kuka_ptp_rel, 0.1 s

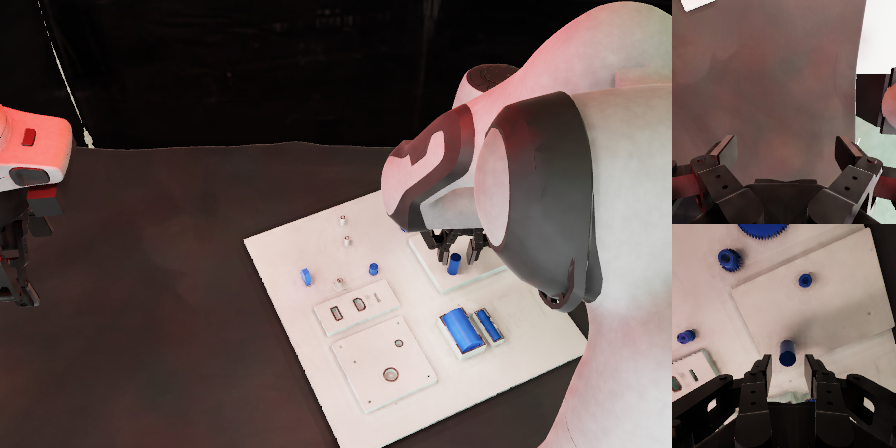R joints -1 10 1 -143 0 152 -45, 466 -248 74, -2 0 -100, 0 -100 0, 30. L joints 1 -40 1 -155 -1 113 44, 324 256 289, -3 -3 -100, -100 -5 3, 85. Camera -128 -50 961, 59 -2 -81, -4 -100 0

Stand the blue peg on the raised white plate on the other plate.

R: PTP_REL {A1 0.00, A2 0.33, A3 0.00, A4 0.02, A5 -0.01, A6 0.30, A7 0.00}
R: GRIP(30.2)
